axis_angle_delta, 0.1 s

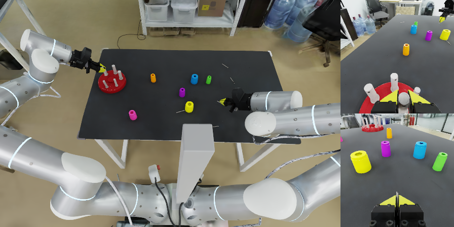R 522 -254 58, 40 66 -63, 85 -52 0, 1. L 669 429 148, 17 -71 -68, -97 -24 1, 13. Camera -85 8 969, 50 3 -87, 4 -100 -1

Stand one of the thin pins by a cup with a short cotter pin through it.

right position: 1.2 3.8 0.7; rotation: 0.00 0.02 1.00 3.9; gripper: 0.0
left position: -0.8 -3.3 1.1; rotation: -0.02 -0.23 -0.97 1.9; gripper: 0.0
